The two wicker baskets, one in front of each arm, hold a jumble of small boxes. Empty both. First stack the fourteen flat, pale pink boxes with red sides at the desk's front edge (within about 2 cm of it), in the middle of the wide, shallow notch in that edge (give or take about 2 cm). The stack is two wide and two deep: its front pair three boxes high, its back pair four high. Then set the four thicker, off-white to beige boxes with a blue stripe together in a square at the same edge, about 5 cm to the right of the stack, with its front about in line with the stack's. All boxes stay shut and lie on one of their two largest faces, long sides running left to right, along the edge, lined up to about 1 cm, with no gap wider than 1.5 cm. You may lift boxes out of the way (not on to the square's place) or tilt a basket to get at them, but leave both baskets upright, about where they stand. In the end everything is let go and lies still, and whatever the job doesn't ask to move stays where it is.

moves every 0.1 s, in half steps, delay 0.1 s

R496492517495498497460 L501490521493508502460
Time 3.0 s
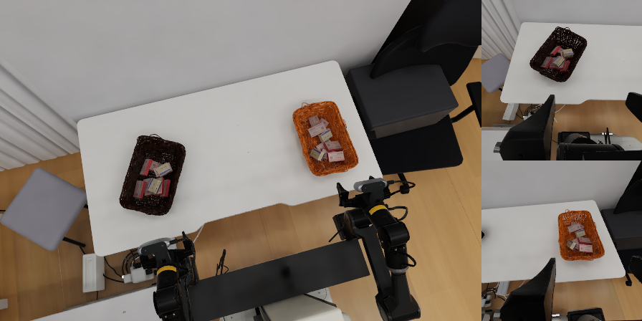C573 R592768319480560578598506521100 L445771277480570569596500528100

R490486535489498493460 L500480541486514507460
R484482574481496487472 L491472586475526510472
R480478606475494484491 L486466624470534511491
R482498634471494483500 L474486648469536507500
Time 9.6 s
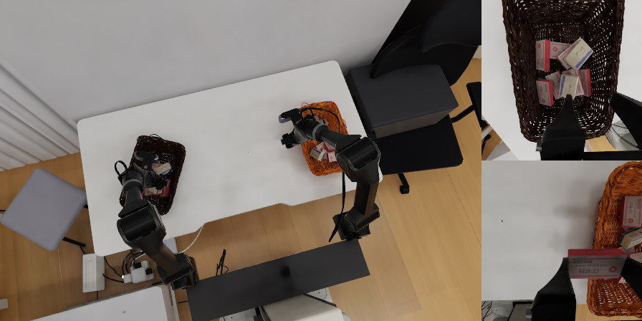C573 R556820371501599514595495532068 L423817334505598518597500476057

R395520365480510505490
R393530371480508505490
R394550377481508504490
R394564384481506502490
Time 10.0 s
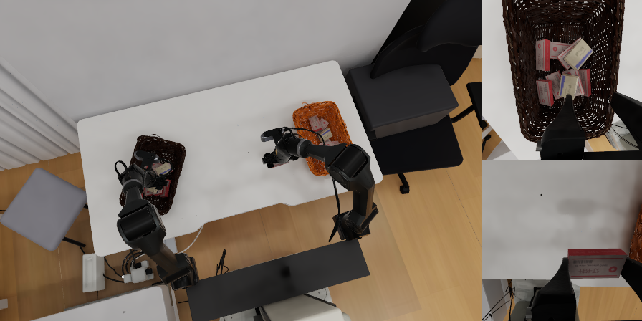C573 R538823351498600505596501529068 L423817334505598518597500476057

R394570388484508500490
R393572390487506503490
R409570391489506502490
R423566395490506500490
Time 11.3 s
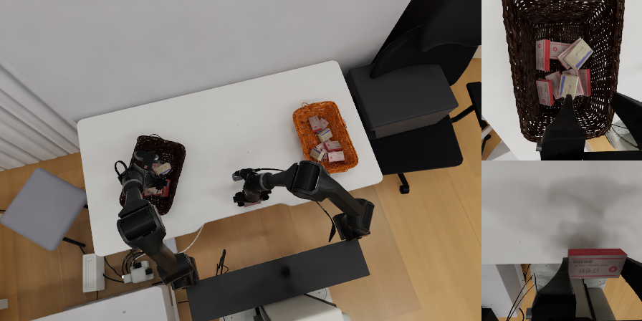C573 R513844319499600493597503524068 L423817334505598518597500476057

R497502495
hold
hold
hold
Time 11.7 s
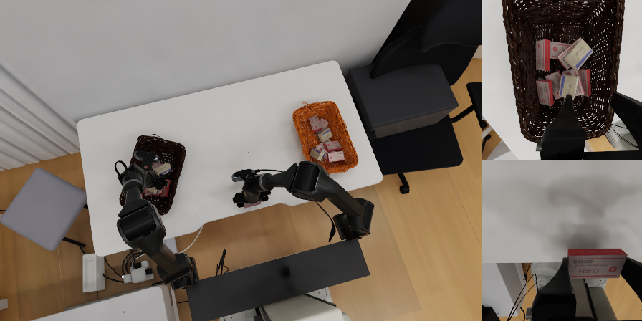C573 R513844318499600492597503524068 L423817334505598518597500476057

hold
R500512500500498498490 L503508505495514505500
R500526500 L508516510489530512500
R500534500501496496490 L510530527482554522500
R500536500 L514542536476574531500
R500530502 L516548551475584537500
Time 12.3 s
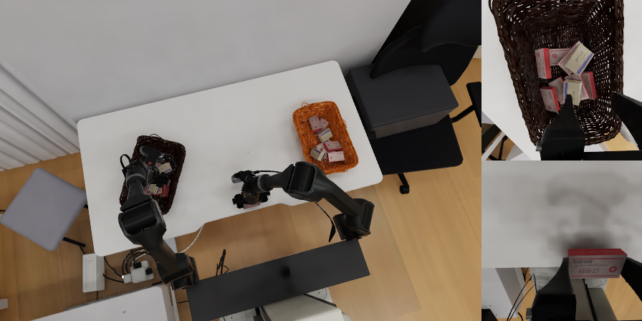C573 R513848318500600492597502524068 L424819338500599514591506459057

R499526504 L519548558474586539500
R501522504 L514550551481570535500
R501518504 L508552543487552528500
R501516504 L499548522492528517500
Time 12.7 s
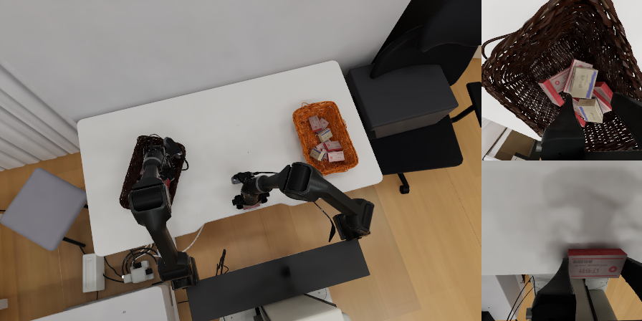C573 R513851317501600492597501524068 L427828348486599506563514423057

R501516504 L489542510496512507500
R501516504 L489532503
R501516504 L491526502
R501516504 L492516500
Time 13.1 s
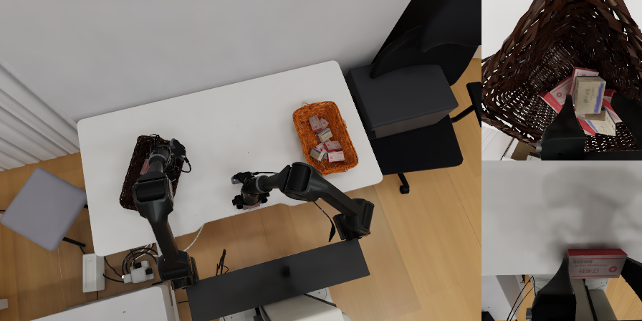C573 R513851317501600492597501524068 L427835350482598505555514418057

R501516504 L492508500
R501514504 L492504498
R501516504 L495504497
R501516504 L494502499
R501516504 L494502499
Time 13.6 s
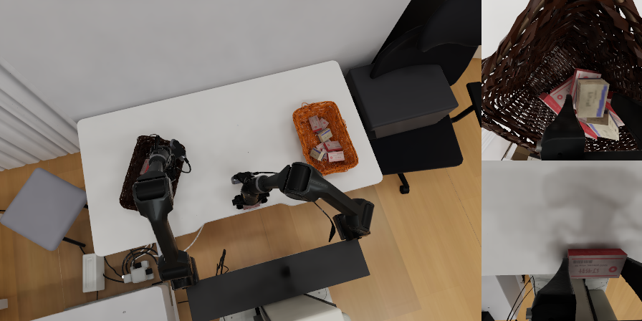C573 R513851317501600492597501524068 L427836350482598506555515418057

R501516504 L495502497
R501514504
R501514504
R501516504
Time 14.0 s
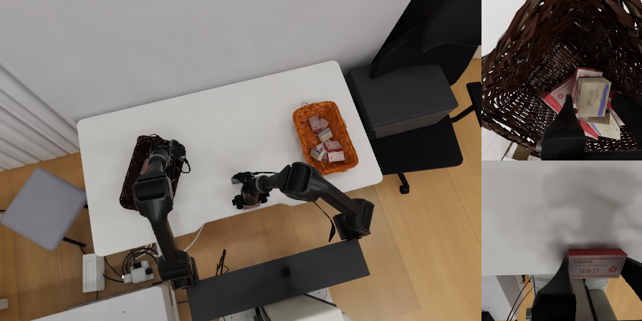C573 R513851317501600492597501524068 L426836350482598505555515418057

R501516504
R501506502
R502496499500498500490
R502498499
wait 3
R502500500500498500514 L500500500498500500460
R502500500500498500513 L500500500498500500460
R502500500500498500510 L500500500498500500460
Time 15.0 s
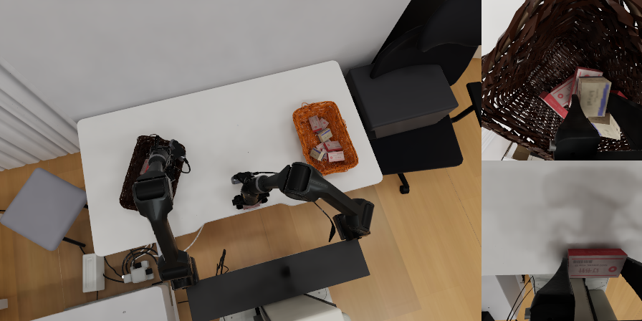C573 R513851317501600492597501524074 L426836350482598505555515418038

L501500502500500500465
L501500502500500500465
L500500500500500500465
R504492499 L504488499
R506486499 L506476499498502500490
R506466499 L515442497499506498490
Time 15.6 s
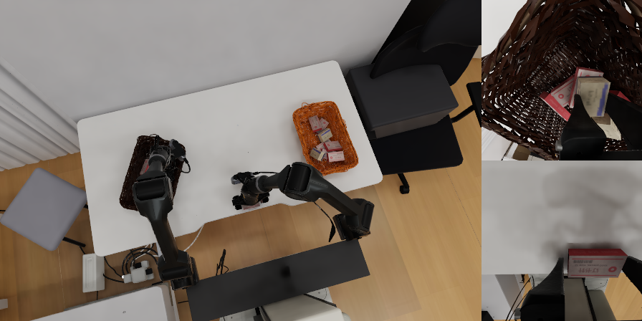C573 R513851317501600492597501525079 L426836350481598505555515418035

R505450503 L521410497499508496490
R521410524501500496500 L558392491499518487490
R541380543501498494500 L593388483496528481490
R567376572502498492500 L630426474494538476490
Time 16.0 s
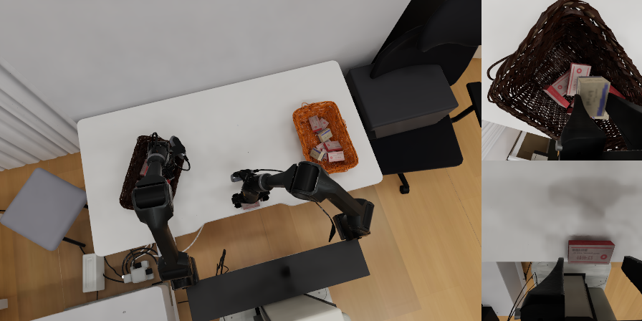C573 R512841319499600493597503525079 L430824349485599505550512414035

R583384592504498493500 L653464465492542473490
R600424613504498491484 L647528464494538476490
R609456625504498491484 L631576462493532480490
R619484628503498488492 L592604469495520486490
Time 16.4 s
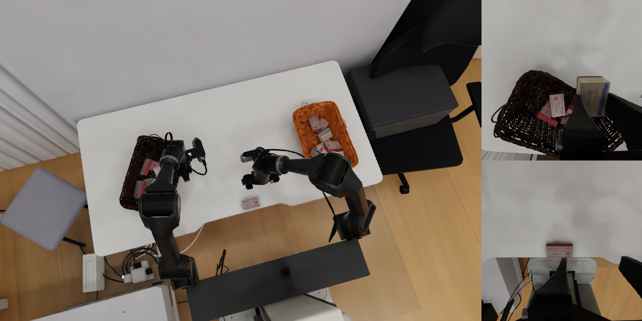C573 R523824334499600495597502525068 L453819345499600503531503405035

R626494625503498488500 L563616478499512494490
R627498621503498488500 L535592482
R627500621500498490500 L520566484
R622502624500498490500 L513534489
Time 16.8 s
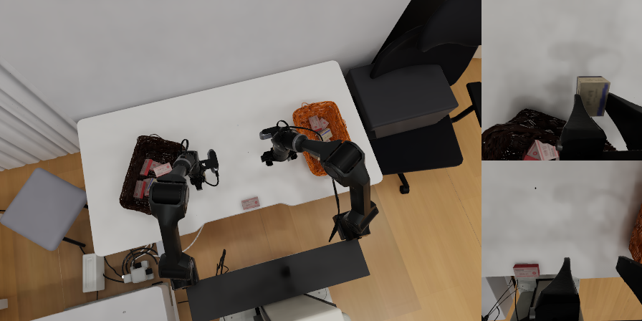C573 R542823355504600497597497525064 L462836341503600501524501403035

R617506629500498490500 L508514492
R617510627498498489500 L508504494
R622512626498500491500 L506502491
R622510610498500491500 L506504491
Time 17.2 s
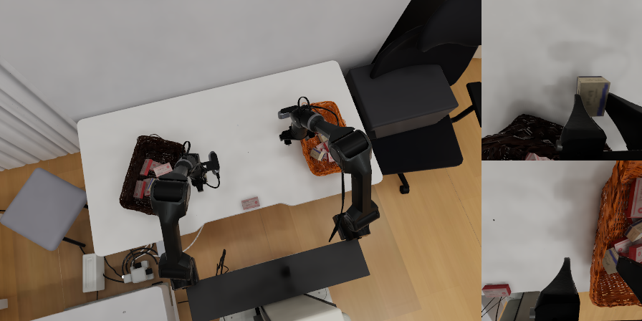C573 R561824377507600497597494525064 L463839341503600502524501403035

R621510595498502491500 L506504491
R597508567496502493500 L506502493
R575506547498502493500 L503500495
R544502523
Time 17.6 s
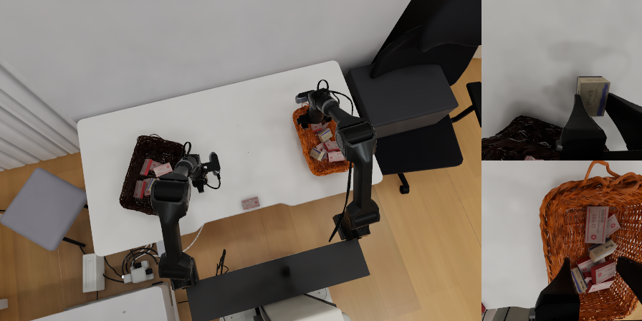C573 R576826391509600497597492523064 L464839340503600502524501403035

R524498510
R513498505
R511496505
R512496503
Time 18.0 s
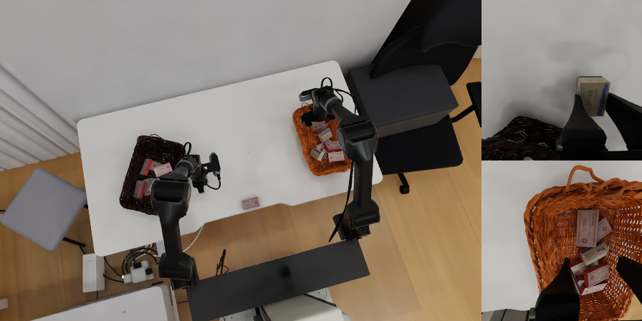C573 R580827393510599497597491523064 L464839340503600501524501403035

R512498503
R510498502
R508500502
hold
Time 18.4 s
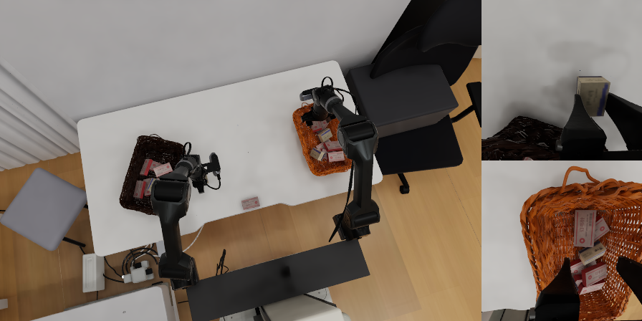C573 R581826394511599496597490523064 L464839340503600501524501403035

hold
hold
hold
R499518514 L500514502
R498538526502500500500 L498528501500498502490
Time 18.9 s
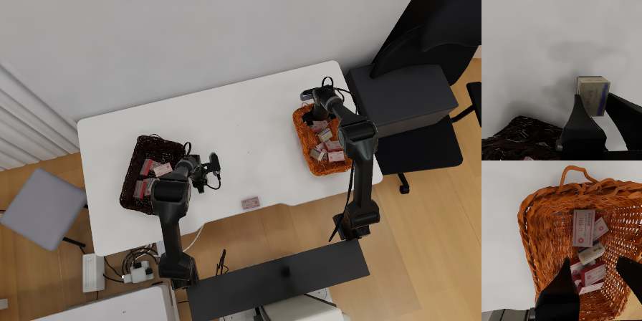C573 R582826394512599496597490523064 L464839340503600501524501403035

R499562529 L500540502
R499576529 L500546500
R501568523 L498542500
R503554515506500501500 L498536501
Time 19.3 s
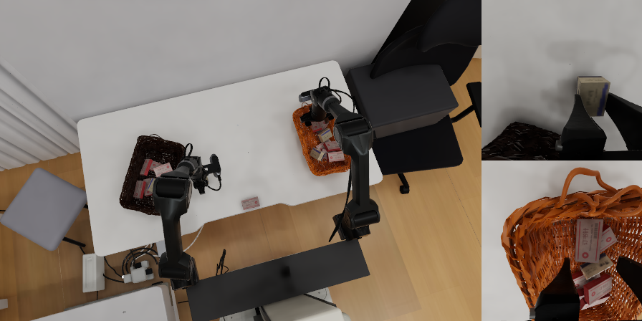C573 R582837396512599494597490523064 L464844339503600501525501403035

R502536511506500501500 L499528504
R500528508506502501500 L498524501
R499518506 L498516501
R499510506 L499512504
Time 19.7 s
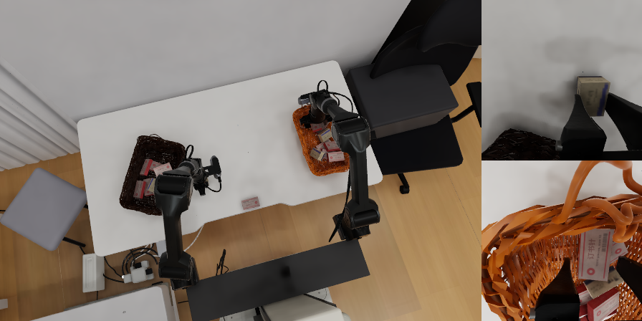C573 R583843397512599495597489524064 L464848339502600501525501403035

R499504506 L499508504
R499502506 L499508504
R499500506 L499508504
R497500505 L499508504
